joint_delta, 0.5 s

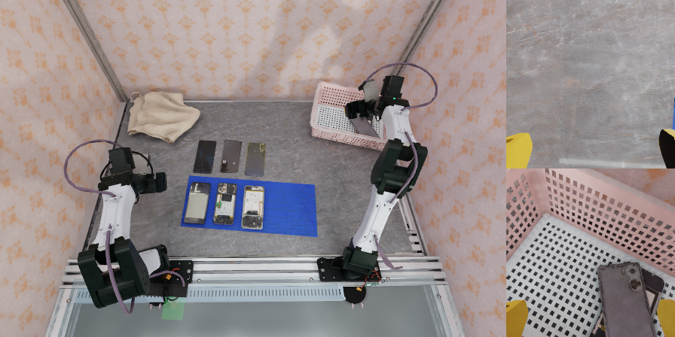R joints -16 127 114 -34 -17 -23, 579 -415 144, 69 11 -72, 22 -97 6, 89. L joints 20 65 45 -41 6 10, 270 365 110, 49 4 -87, 9 -100 0, 86. Camera -166 27 945, 50 -2 -86, -1 -100 2

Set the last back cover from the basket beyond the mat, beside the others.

R453587553565425413501 L500500500500500500499
